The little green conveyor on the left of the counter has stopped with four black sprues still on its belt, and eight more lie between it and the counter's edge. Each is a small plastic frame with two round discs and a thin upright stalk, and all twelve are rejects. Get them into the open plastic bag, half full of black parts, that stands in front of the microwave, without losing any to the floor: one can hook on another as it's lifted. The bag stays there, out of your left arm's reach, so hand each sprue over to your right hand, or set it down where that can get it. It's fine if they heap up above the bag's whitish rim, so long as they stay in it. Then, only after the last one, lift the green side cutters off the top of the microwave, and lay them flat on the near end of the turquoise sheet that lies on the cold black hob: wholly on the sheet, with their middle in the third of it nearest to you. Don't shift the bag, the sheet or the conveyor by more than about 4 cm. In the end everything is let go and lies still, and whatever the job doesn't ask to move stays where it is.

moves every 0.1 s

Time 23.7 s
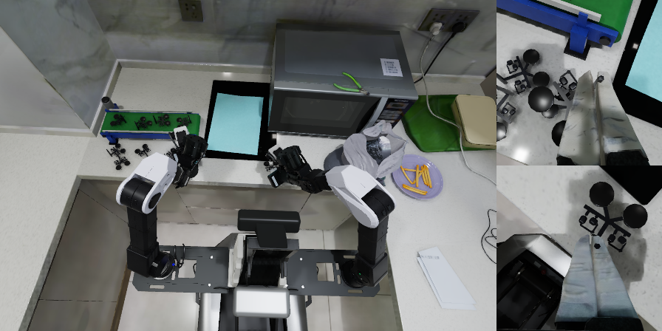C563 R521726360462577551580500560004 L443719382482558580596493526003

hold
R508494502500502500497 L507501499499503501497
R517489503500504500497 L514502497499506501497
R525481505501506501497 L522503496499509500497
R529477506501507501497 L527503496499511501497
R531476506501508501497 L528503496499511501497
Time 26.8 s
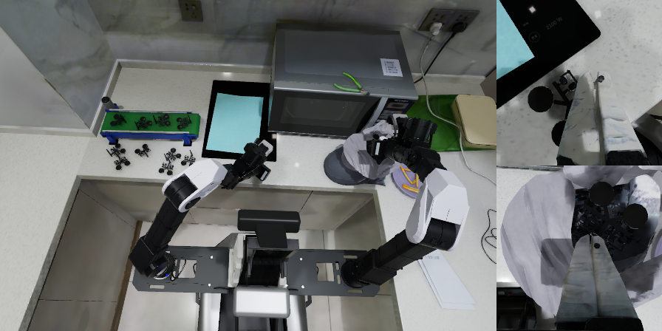C563 R609695370502575566600501496004 L516728369551567554573500431003

R503538500 L526510495500507500497
R496535499 L523511495499505501497
R494524499 L516508496499503501497
R488513500 L513506497
R485506501 L511506498500501500497
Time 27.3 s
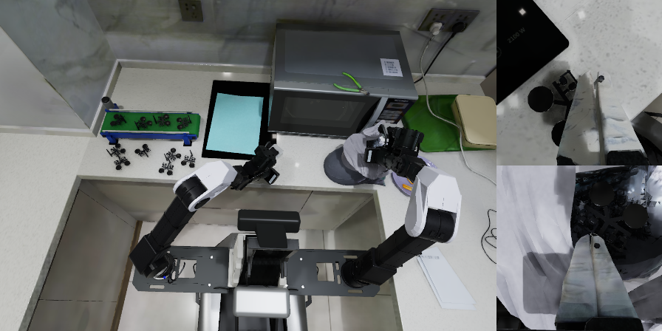C563 R607707370502576565600502495004 L524732367554568550568500427003

R484504501 L511506498
R486503501 L508506498
R489502501 L506504498500501500497
R491501501 L505503498
R492501501 L506503499
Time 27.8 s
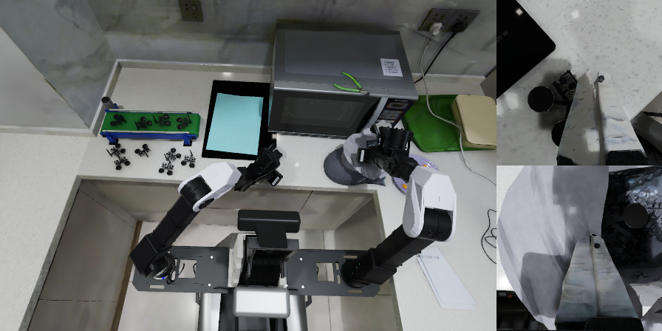C563 R602708371502576565600502496004 L527735366554569549567499426003

R491501501 L506503499
R491501501 L506504499
R493501500 L504503499
R496501500 L502501499
hold
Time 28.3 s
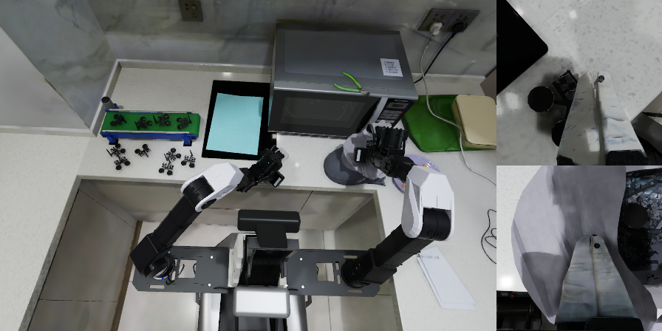C563 R599708371501576565600502496004 L529736366554569548567500426003

hold
hold
R499500499500500500521 L501499499500500499540
R500499499500500500521 L501498499500500500540
R500491498500500500514 L498490497500500500540
R500484498 L496481496500500500531
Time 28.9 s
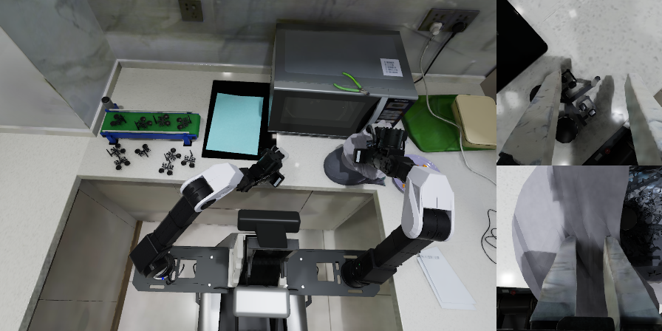C563 R599708370501577564600502496023 L529734365554569548567499426052

R495475497501499500500 L491470495501499499518
R490470496502498500500 L486467495501498499507
R479479494502495500500 L475476498501496500500
R472488494502493500500 L465488502500493500500
R468498493500492500500 L459498505500492500500
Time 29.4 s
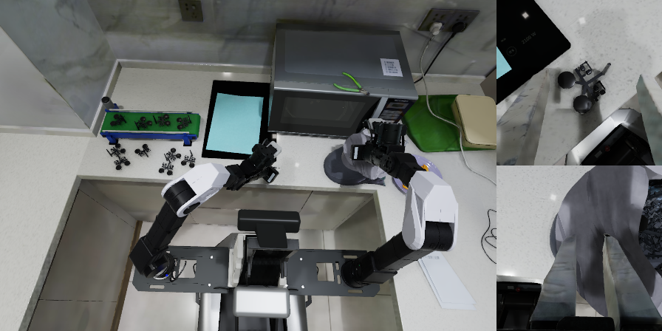C563 R591699368497576565600502502023 L519722365553567553571499430064

R468503492500492500500 L459502505500492500500
R467506492500492500500 L459503505500491500500
R468507492500492499500 L460501505501491500500
R468508493500491499500 L460501505501492500500
R468510494500491500500 L460502505500492500500
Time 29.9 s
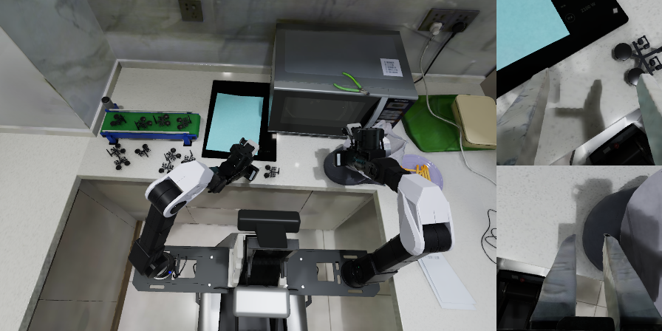C563 R577702366490576564599501514023 L503723367546566559579500439064

R469512494500492500500 L460502505500492500500
R469514494499492500500 L460502505501492500500
R470516494499492500500 L460502504501491500500
R471517495499492499500 L460502504500491500500
R471518494499492499500 L460501504500492500500
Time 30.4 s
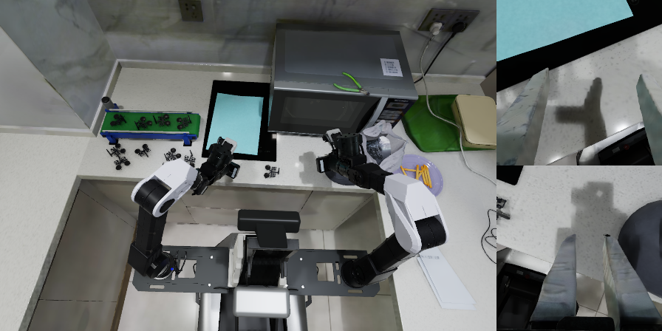C563 R562707364481575563596501528023 L482724371536565567588500452064

R470519495499492500500 L460501505501492500500
R471519494498492500500 L460502504501492500500
R471520494498492499500 L460503504500492500500
R471519495499492499500 L460502504500492500500
R471520495499492499500 L460501504501492500500
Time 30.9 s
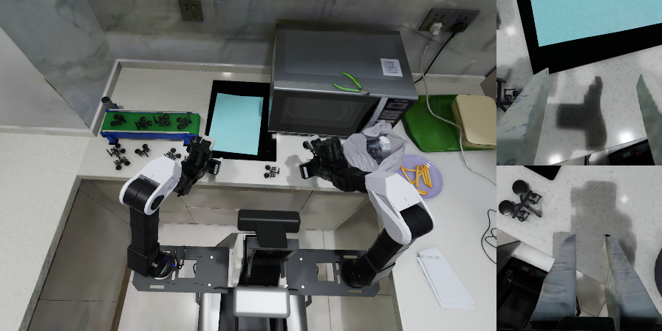C563 R548715362473575560592501540023 L464725374526564572594501465064

R472520494499492499500 L461501504501492500500
R473520494498492499500 L463502503500492500500
R483514496498495499500 L475501502500495500500
R485512497499496499500 L479501501500496500500
R485511497500496500500 L479501502501496499500
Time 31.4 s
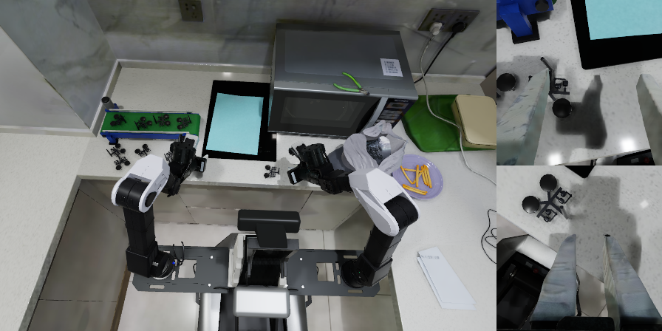C563 R538721361468576557587500549023 L450725376520563575597500474064

R484510497500495500500 L479502502501495500500
R488510497499496499500 L482502501500496500500
R490508498499497499500 L486503500
R492506498 L488502500500498500500
R493505499500498500500 L490502500
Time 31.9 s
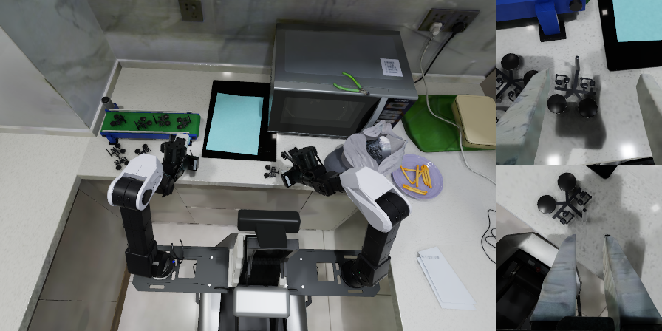C563 R533724360466577555585500552023 L444725377516562577598500479064

R493504500 L491502500499498500500
R493505499500498500500 L491502500
R493505499 L491501500500498500500
R495503499499498500500 L493501500
R497502500 L496501500
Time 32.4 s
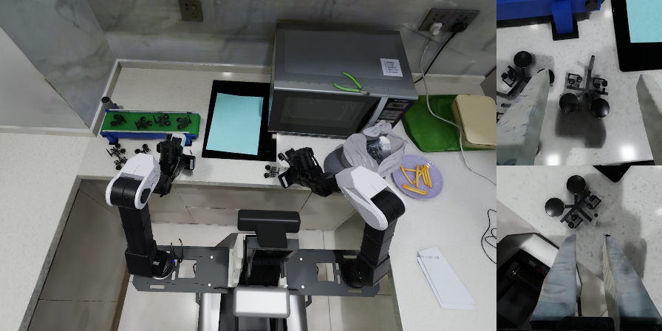C563 R531726360465576554584500554023 L440725378514562577598500482064

L498502499
L499501499
hold
L499501499
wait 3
R499505503 L500506504500500500462
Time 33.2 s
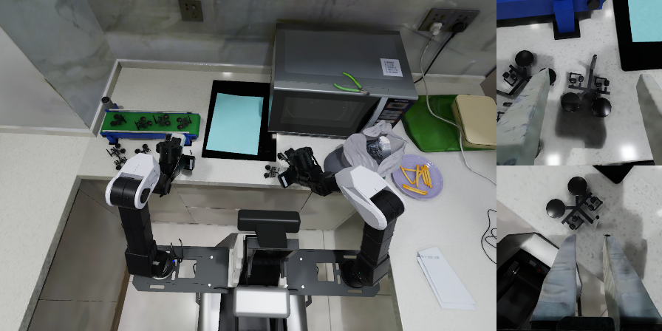C563 R530726360464576554584501555023 L440725378514562577598500482058

R497510505 L501511508500499500462
R496515508 L502517511499499500476
R496516508 L503517511499500499495
R498512505 L503510509
R499511505 L502508508
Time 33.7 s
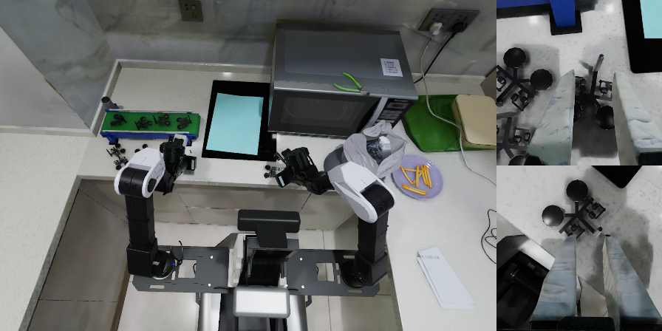C563 R528731363464577553583501555023 L440733381514564576598500483027

R498509506 L502507508
R498509505 L502508508
R499508504 L503508506
R500505503 L503504505
R499504503 L502503505501499499500
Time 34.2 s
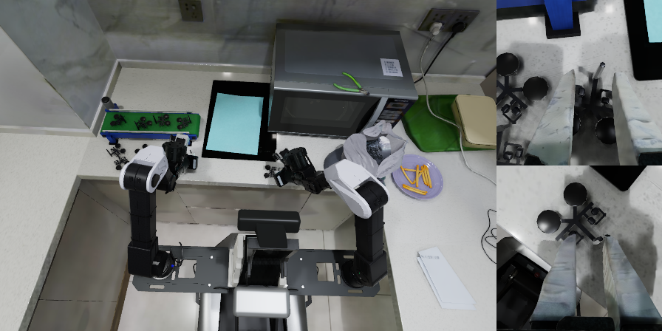C563 R528734364464577553583501555023 L441736383514564576598499483027

R499505504 L502504506
R499506504 L502506506
R500505503 L502505505
R500503502 L502501503
L501499502
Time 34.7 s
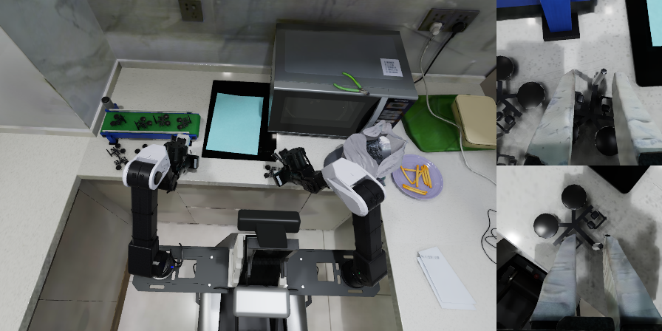C563 R527736365464577553583501555023 L441738385514564576599499483027

L501499502
L501499502
L501499502
hold
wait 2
R500500500500500500476 L500500500500500500473
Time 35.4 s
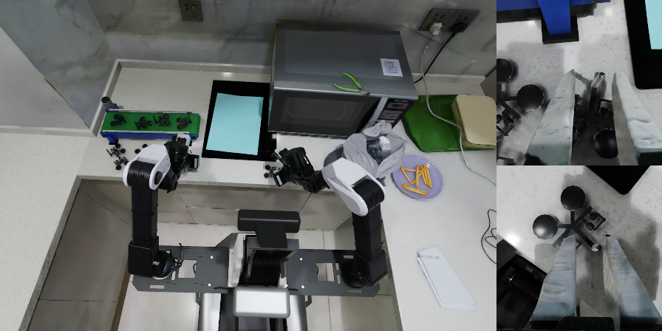C563 R527736366464577553583501555017 L441738385514563576599499483020

R500500500500500500476 L500500500500500500473
R500500500500500500490 L500500500500500500487
hold
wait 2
R500493500 L500491500
R500487500 L500481500
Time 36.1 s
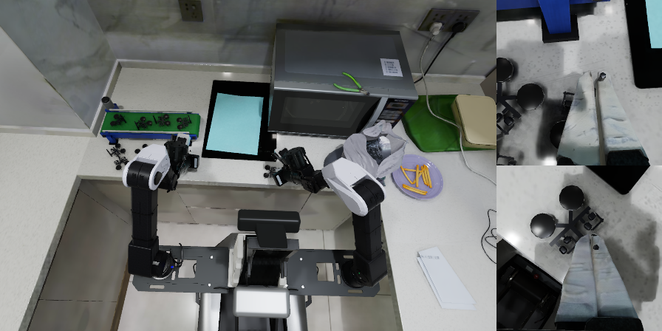C563 R527736365465577553583501555004 L441737385514564575599499483004

R500479500 L500469501
R499473501 L500463502
R499473502 L500466501
R499475502 L499470501
R500484501 L499482501
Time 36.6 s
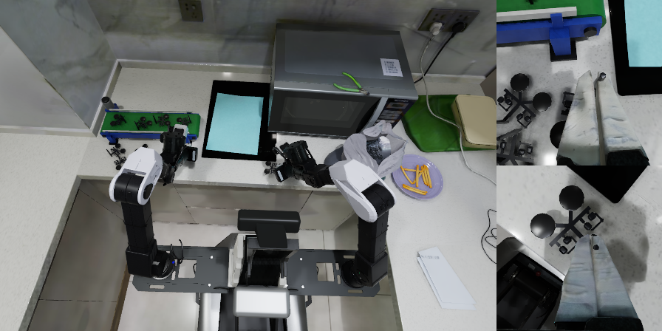C563 R527727366465577553583501555004 L442723385514563576599499484004

R500492500 L499492501
R500498499
hold
hold
R508494500500502500497 L506501498499502500497
R516488501500503500497 L514502497500504500497
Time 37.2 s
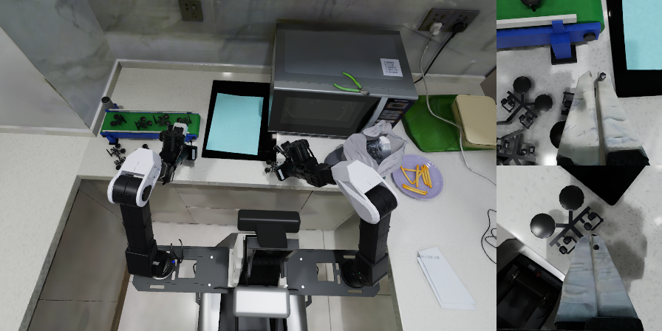C563 R528725366465577553584500554004 L442722385514563576599499483004

R524480503501505500497 L522502497500506500497
R528475504501506500497 L528502496500507500497
R530473504501507500497 L529503496500507500497
R530473504502507500497 L529504496500507500497
R529472505502506501497 L528504496500507500497
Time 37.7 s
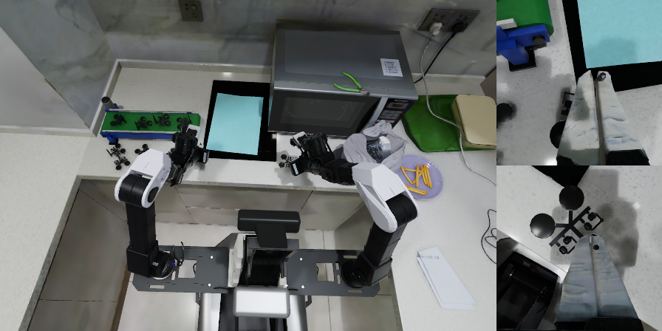C563 R542716366471578556589500546004 L455723383523563574596499471004

R529472505502506501497 L528504496500506500497
R530472505502507501497 L528503496500506500497
R530472504502507500497 L529503495500507500497
R530472505502506500497 L528502496500507500497
R529472505502506501497 L528502497500507500497
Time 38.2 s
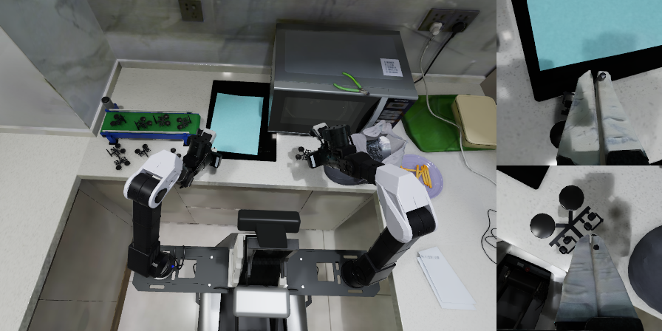C563 R554706367477578558593499538004 L467725381530563571593499462004

R531474505502507501497 L528502497500506500497
R532476504501507500497 L529503496500507500497
R533479504501507500497 L529504496500507500497
R534481504502507500497 L528503496500507500497
R536485503501507500497 L528503496500507500497
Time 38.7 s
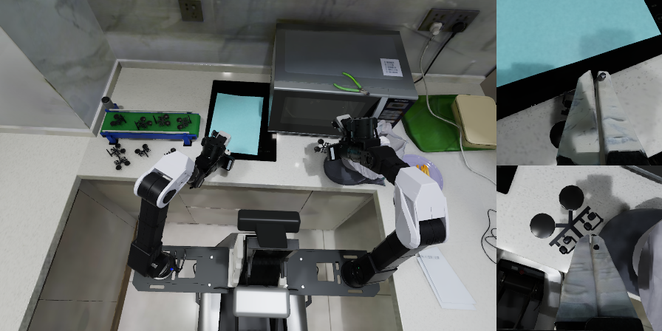C563 R571696369484577561596499527004 L481726379538563568587499451004

R537488503501507500497 L528503496500506500497
R537492503501508500497 L528503496500506500497
R538495502501508500497 L529503495499507500497
R538497502501507500497 L529503496500507500497
R539497502500507500497 L529503496500507500497
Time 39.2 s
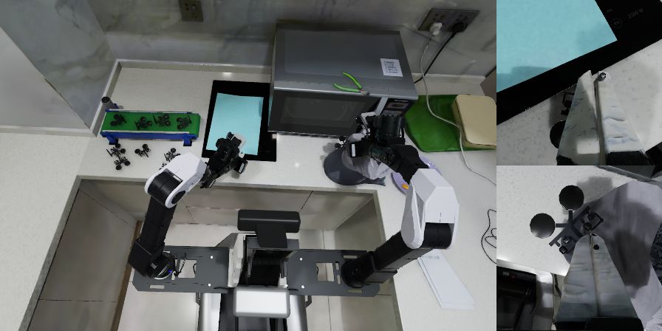C563 R588693369491577563599499516004 L494727377545563563582499443004

R539498502500507500497 L528503496500507500497
R539498502500507500497 L528503496500507500497
R538499502500507500497 L529503495500507500497
R538500502500507500497 L529503495500507500497
R538501502500507500497 L529503495500507500497
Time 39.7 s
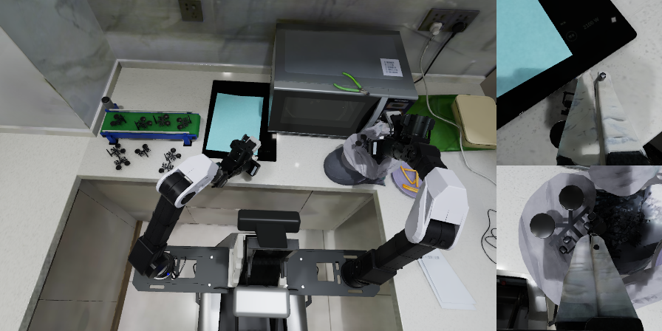C563 R606692370497576565600498506004 L507729374551563558575499434004

R539503502500507500497 L528503496500507500497
R532513502499506500497 L528505496500506500497
R526524501499505500497 L528507496500506500497
R511532501 L526509495500505500497
R501534499 L523510496500503500497
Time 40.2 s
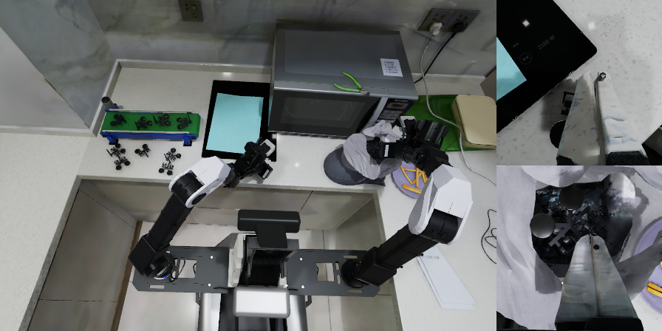C563 R618699370503575566600497499004 L520731372557563553569499427004

R497526499 L516508497
R490515500 L513507497500501500497
R485507501 L511506498
R483504502 L511506498
R486503501 L509505498500501500497
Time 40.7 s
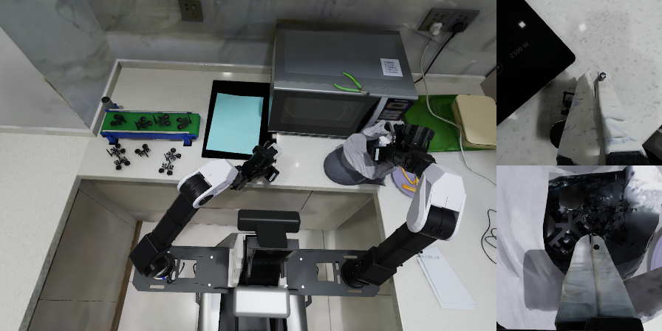C563 R613705371502576564600498499004 L525734371557563552568500426004

R490502501 L506504499
R492501501 L505503500
R492500501 L505503499
R491500500 L506503499
R490500501 L506504498
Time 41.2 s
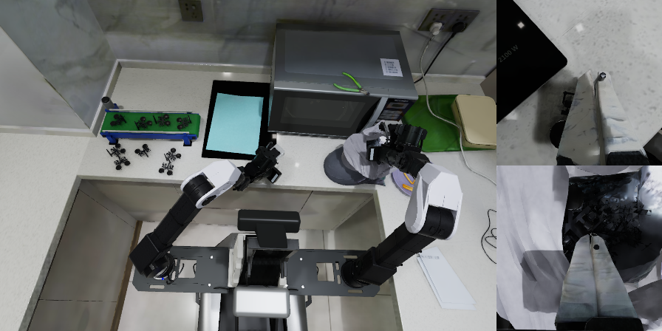C563 R609706371502577564600498499004 L528736371558563552567500426004

R493500501 L504503499
R496500500 L502502499
hold
hold
hold
R499499500500500500521 L501499500499500500540
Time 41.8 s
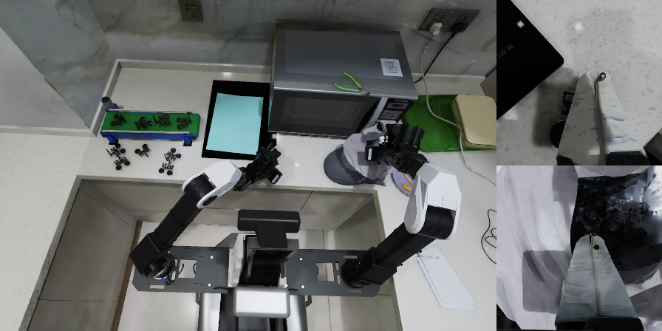C563 R608706372502577564600498499004 L528737371557564552567500426004

R499497500500500500521 L500498500500500500540
R499491498500500500514 L498489498500500500540
R499485497 L496481495500500500531
R493478497501499500500 L491471494500499499518
R487476496501498500500 L486467494500497499507
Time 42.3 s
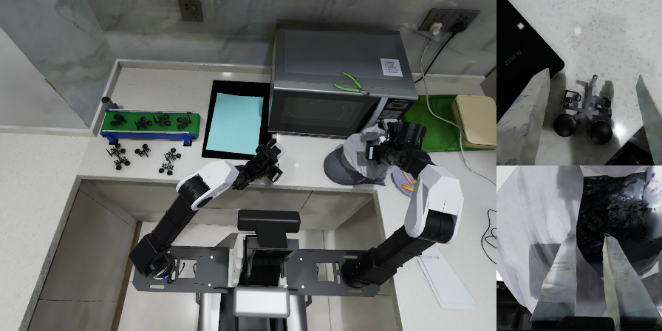C563 R606701370501578563600499500023 L527729369558563552568499426064

R478484495501495500500 L474477495500493500500
R473492496502494500500 L466486498500490501500
R470499495501494500500 L461496499499488501500
R469502495500494500500 L461500499499487501500
R469503495500493500500 L460501499500487501500
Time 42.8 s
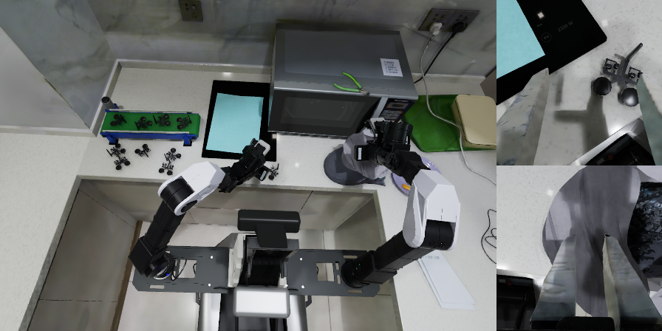C563 R595698369496577564600499507023 L513724369548564561579500439065

R469503495500493500500 L461500499500487500500
R469505495500494500500 L461501499500487500500
R469505495500493500500 L461501499500487500500
R469508495499493500500 L461501499499487500500
R471508495500494500500 L461500499499487501500
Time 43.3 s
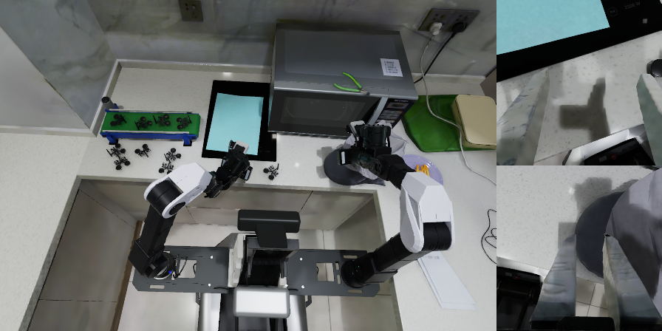C563 R579701367489576564598499519023 L492725369531564571592500460065

R471510495500493500500 L461500500500487501500
R471512495499493500500 L461500499500487500500
R471514496499494500500 L460501499500487500500
R472516496499493500500 L460500499500487500500
R472518495499493500500 L461501499499487500500
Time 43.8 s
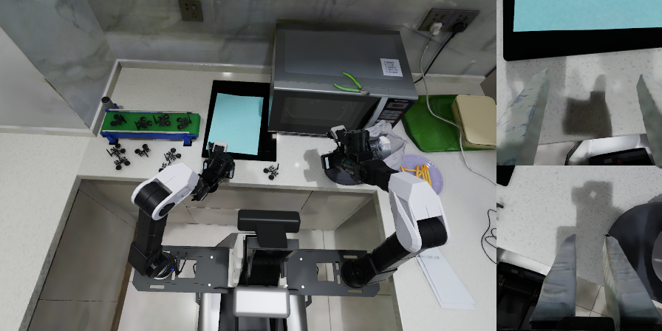C563 R566705366482575563596499529023 L474725370514564576598500482065

R473518495499494500500 L461500499499487500500
R473518495498494500500 L461500499500487501500
R473519495498493500500 L460501499500487501500
R473519495499493499500 L460501498499487500500
R474520495498494499500 L460500499500486500500
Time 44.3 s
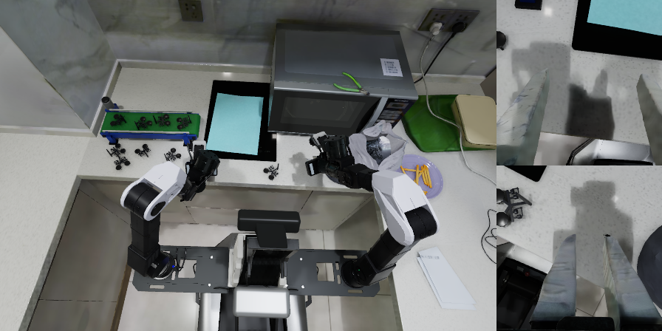C563 R554712364476575561593500538023 L457725370498564577600500502065

R473519495498494500500 L461500499500486500500
R474519495499494500500 L461502498499487500500
R474520494499494499500 L460501498500487500500
R475520495498494499500 L462500498500487500500
R483514496498496499500 L475500498500491500500
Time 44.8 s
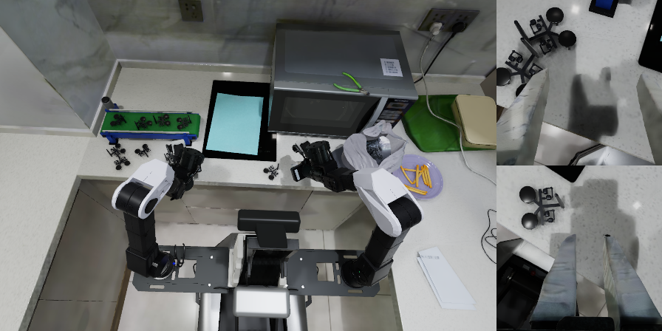C563 R541719363469576558588500547023 L438725371480564574597500526065

R486513497498497499500 L480500499500493500500
R486511498499496500500 L479501498499493500500
R486510498500496500500 L478501498499492501500
R489510498 L482501499499494501500
R490508498499498500500 L486501499500496500500
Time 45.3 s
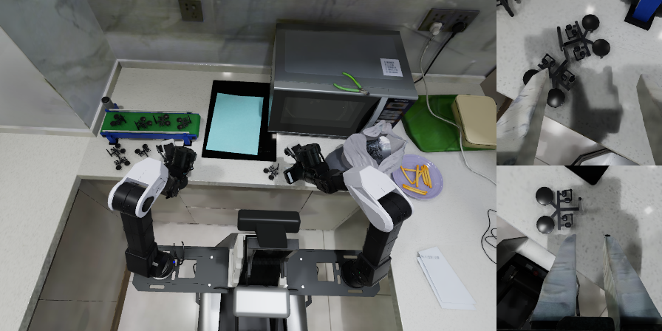C563 R535723362467576556586500551023 L430725370472564572594501535065

R493507498 L488501499500496500500
R494506499499498500500 L490501499500496500500
R494505499 L491501499499497500500
R494505499 L491501499499497500500
R494505499500498499500 L491501499499497500500
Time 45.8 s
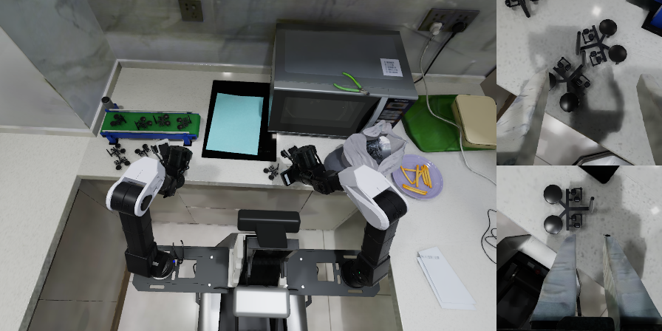C563 R533725361466576555585501552023 L425726370469564570592501540065

R495505499 L493501499
R497503500 L496500500
R499502500
hold
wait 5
R497505505 L498505503500500500462
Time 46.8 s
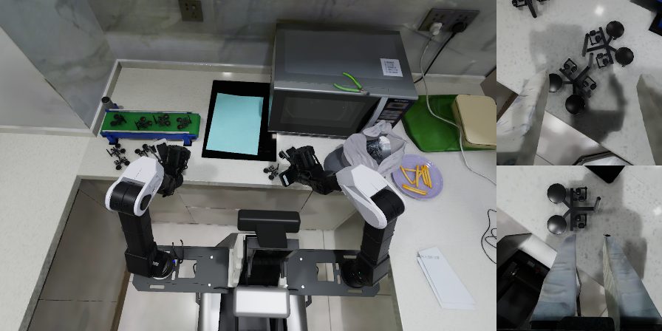C563 R531726361465576554585500553023 L423726370467564569591501542058

R495509509 L496510507500500500462
R494515512 L494515509500499500476
R494518513 L494515509500499500494
R496514509 L496510507
R498513507 L497508506
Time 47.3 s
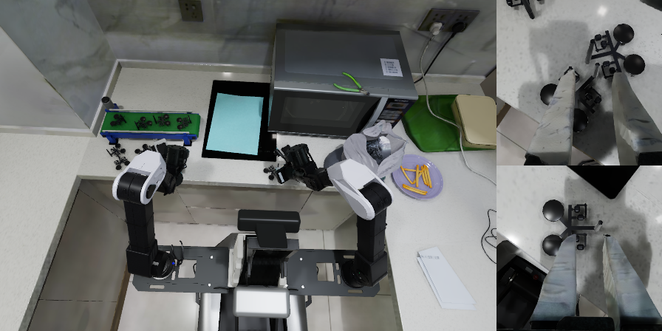C563 R529731366465576554584500554023 L421732374466564568590502543027

R498511507 L497508506
R497508508 L497508506
R498509506 L497507504
R499506504 L498504503
R500506504 L499504503
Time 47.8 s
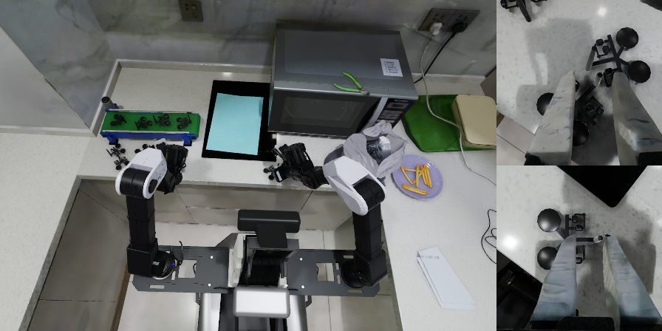C563 R527734369466577554584500554023 L420734376466564569590501544027

R499505505 L499505504
R498506506 L498505504
R498505504 L498504504
R500504502 L499502502
R501502501
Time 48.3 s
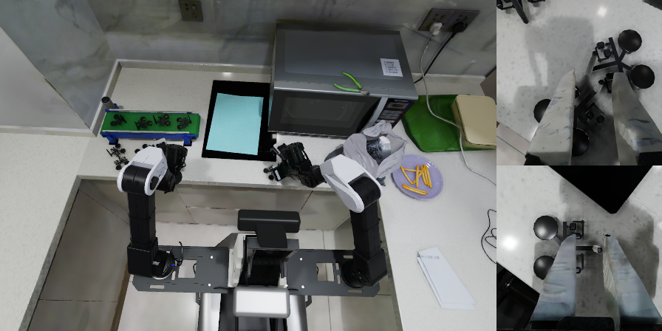C563 R526736371466577554584500554023 L419736377466564568590502544027

hold
hold
hold
R500500500500500500476 L501500500500501500473
R500500500500500500476 L501500500500501500473
R500500500500500500490 L500500500500500500487
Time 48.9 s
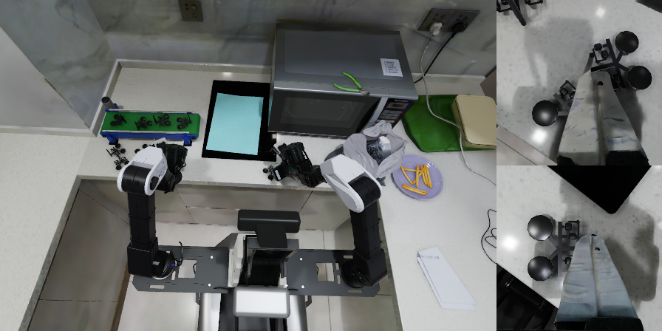C563 R527736371466577554584500554004 L419736378466564569590501543003

hold
hold
hold
R500494500 L500492500
R500487500 L500482500
R500479500 L500471501
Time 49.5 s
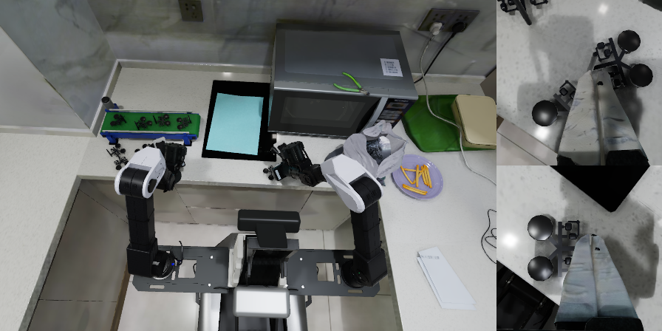C563 R527735370466578553584500554004 L419733377466565568590502543003

R499472501 L500464503
R499472502 L501466503
R499475502 L501470502
R500485501 L501483501
R500492500 L500492501
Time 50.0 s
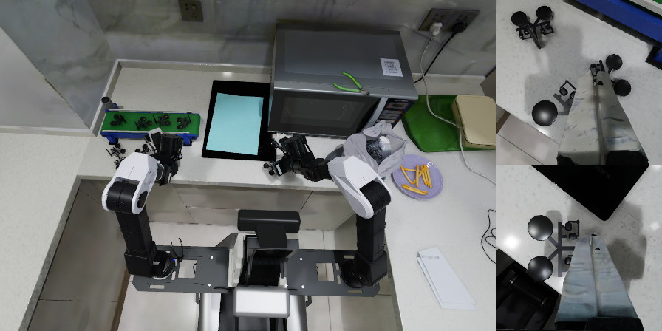C563 R527726371466577554584500554004 L419721377466564569590501543003

R500497500
hold
hold
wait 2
R508493500500502500497 L510500500500503500498
R516488500500504500497 L520500500500507500498
